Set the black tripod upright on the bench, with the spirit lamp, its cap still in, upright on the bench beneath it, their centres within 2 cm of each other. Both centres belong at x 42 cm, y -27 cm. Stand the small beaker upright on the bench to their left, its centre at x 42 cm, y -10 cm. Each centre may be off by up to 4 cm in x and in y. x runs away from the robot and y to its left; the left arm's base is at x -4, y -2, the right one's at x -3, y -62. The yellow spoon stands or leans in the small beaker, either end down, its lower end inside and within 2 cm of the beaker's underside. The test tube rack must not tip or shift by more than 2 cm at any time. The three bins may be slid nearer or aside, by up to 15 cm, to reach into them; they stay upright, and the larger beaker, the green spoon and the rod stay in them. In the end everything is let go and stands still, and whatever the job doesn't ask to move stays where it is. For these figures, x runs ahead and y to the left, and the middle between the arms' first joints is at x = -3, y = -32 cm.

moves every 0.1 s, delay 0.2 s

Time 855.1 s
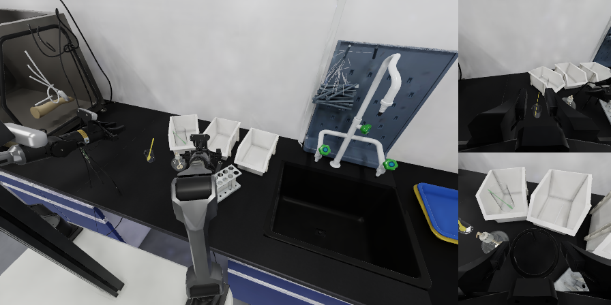C542 R471657422492566575600501510088 L390617424547525585588501452029

R500495500501500500460 L504515508496500502500
R500494500501500501460 L504515508496500502500
R500495500500501501460 L504515508496500502500
R499483503501500501490 L504515508496500502500
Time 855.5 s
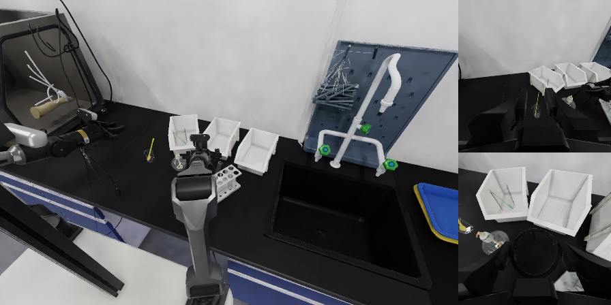C542 R471657422492566575599501510078 L390617424547525585587501452029

R499470505502500501490 L504515508496500502500
R499451506 L504515508496499501500
R499433507504500501490 L504515508495499501500
R500421504505500501490 L504515508496499502500
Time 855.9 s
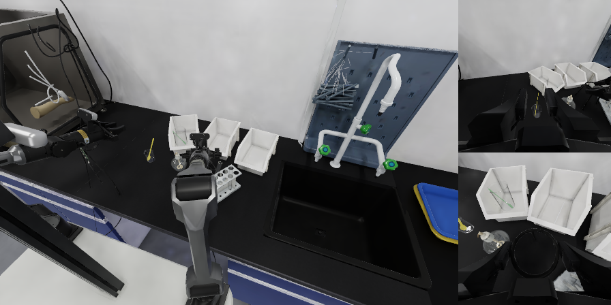C542 R470656422492568573599501510078 L390617424547525585587501451029

R500418500505500501490 L503515508496500502500
R488425499504498501490 L504515508496500502500
R477433501503496501490 L504515508495500501500
R465450504503493501490 L504515508496500502500
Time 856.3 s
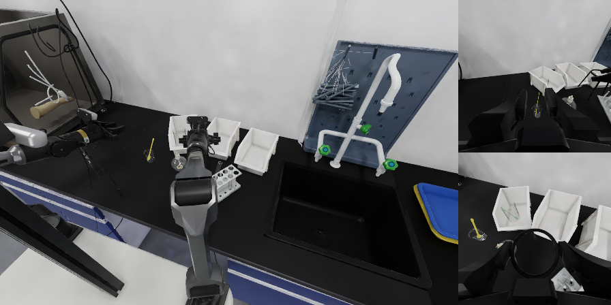C542 R470635424491567574599501511078 L390617424546525585588501452029

R456466507502492501490 L504515508496500502500
R456481509501492500490 L504515508496499502500
R459489508500492500490 L504515508496499501500
R464489505501493500490 L504515508496499502500
